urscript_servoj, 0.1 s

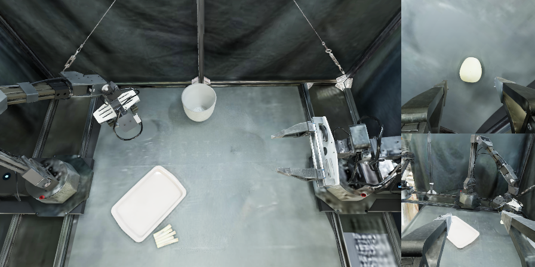R joints 2 -56 66 -5 -14 -1, -6 -169 329, -4 100 5, 99 4 11, 65. L joints 50 0 39 1 50 101, 236 278 50, 1 -1 -100, -60 80 -1, 64. Camera -191 1 821, 43 0 -90, -1 -100 0
servoj([0.0330, -0.9744, 1.1523, -0.0910, -0.2503, -0.0142]) # right
rq_move(2) # right
servoj([0.8725, -0.0023, 0.6720, 0.0212, 0.8793, 1.7579]) # left
rq_move(5) # left

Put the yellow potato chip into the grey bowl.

servoj([0.8795, -0.0014, 0.6940, 0.0167, 0.8595, 1.7604]) # left
rq_move(0) # left
